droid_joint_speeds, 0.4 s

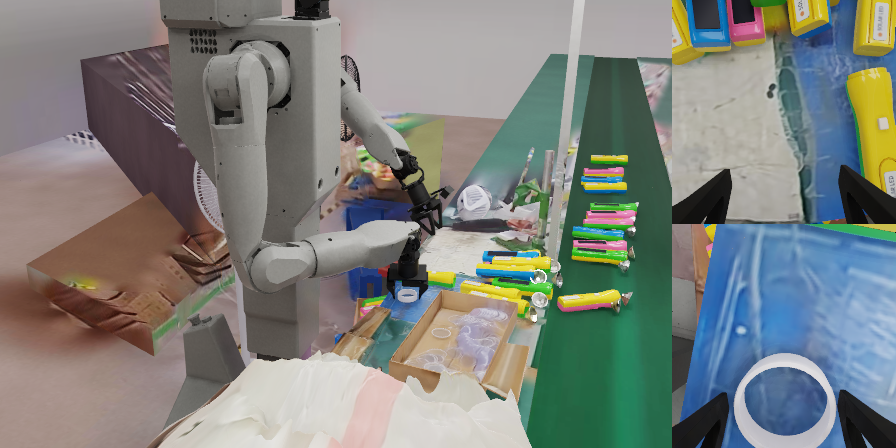R joints -7 -10 55 92 54 -37 72, 312 160 14, -7 31 -95, 97 23 0, 67. L joints -53 70 7 -124 72 26 -24, 337 392 137, 51 -7 -86, -15 -99 -1, 65. Torso joints -205. Base. Head 0 60. Camera 744 -1619 892, -32 88 -34, 94 34 0

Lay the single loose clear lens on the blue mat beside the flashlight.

[-0.25, -0.04, 0.24, 0.16, 0.10, 0.12, 0.48, 0.23, 0.00, 0.00, 0.00, 0.00, 0.00, 0.00, 0.00, 0.26, 0.000, 0.000, 0.000, 0.000, 0.00, 0.00]
